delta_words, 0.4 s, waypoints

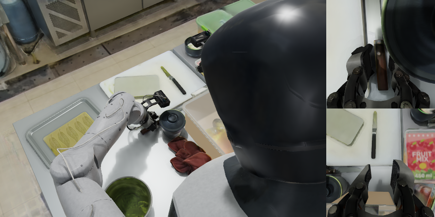R 148 772 786, -39 71 58, 83 0 56, 35. L -34 956 640, 39 86 32, 55 6 -83, 26. Camera 969, 0 80 60, 100 0 0

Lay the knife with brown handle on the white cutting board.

R right 0 tipaway 0 open 1 L left 1 away 3 tipaway 0 close 26
